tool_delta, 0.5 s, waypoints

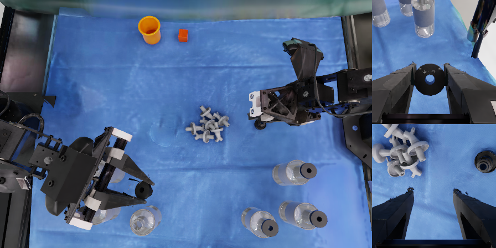R 145 573 158, -45 89 5, 89 45 1, 37. L -88 450 -4, 80 50 -32, -37 1 -93, 25. Camera 680, -3 97 24, 100 4 0

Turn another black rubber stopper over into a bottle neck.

R504543530449495501501 L486560507486451511475
